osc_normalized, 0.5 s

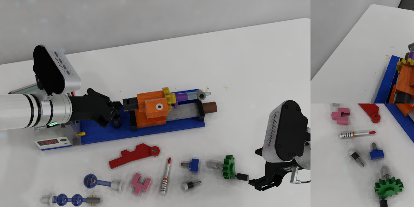R 286 -189 87, 16 30 -94, 89 -45 1, 61. L 457 87 110, 27 -68 -68, -91 -41 4, 0. Camera 110 55 785, 45 -7 -89, -15 -99 0

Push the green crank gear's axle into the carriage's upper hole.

[0.124, 0.201, -0.180, -0.019, 0.009, -0.003, -1.00, 0.000, 0.000, 0.000, 0.000, 0.000, 0.000, 1.00]
